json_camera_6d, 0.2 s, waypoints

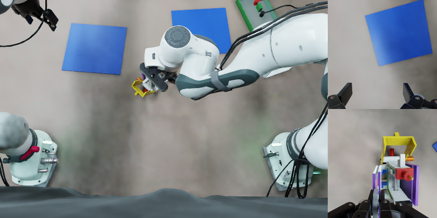R 5 -130 1088, -9 20 98, -68 -72 9, 12. L -435 -302 980, -1 29 96, 94 32 -9, 88. Camera 1146, 1 -29 -96
{"right": {"position": [0.005, -0.130, 1.088], "rotation": [-0.724, 0.660, -0.201, -0.684, -0.724, 0.089], "gripper": 0.012}, "left": {"position": [-0.435, -0.302, 0.980], "rotation": [0.329, -0.904, 0.275, 0.944, 0.317, -0.087], "gripper": 0.088}}

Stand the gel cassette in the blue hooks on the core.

{"right": {"position": [-0.002, -0.135, 1.097], "rotation": [-0.721, 0.662, -0.207, -0.685, -0.725, 0.066], "gripper": 0.000}, "left": {"position": [-0.435, -0.302, 0.980], "rotation": [0.331, -0.903, 0.275, 0.944, 0.319, -0.089], "gripper": 0.088}}
